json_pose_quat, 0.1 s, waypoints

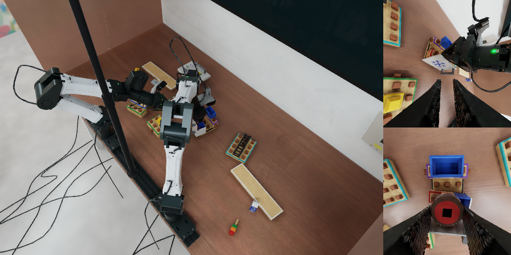R 355 14 100, 24 -3 -97, -16 -99 -1, 51. L 265 98 155, 63 -60 -49, 2 -62 79, 24. Camera -168 -549 1070, 38 44 -81, 76 -65 0
{"right": {"position": [0.355, 0.014, 0.100], "rotation": [0.006, 0.989, -0.083, 0.124], "gripper": 0.051}, "left": {"position": [0.265, 0.098, 0.155], "rotation": [0.410, 0.849, 0.155, 0.296], "gripper": 0.024}}

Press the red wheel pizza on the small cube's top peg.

{"right": {"position": [0.347, 0.010, 0.077], "rotation": [0.018, 0.992, -0.081, 0.099], "gripper": 0.011}, "left": {"rotation": [0.405, 0.851, 0.156, 0.296]}}
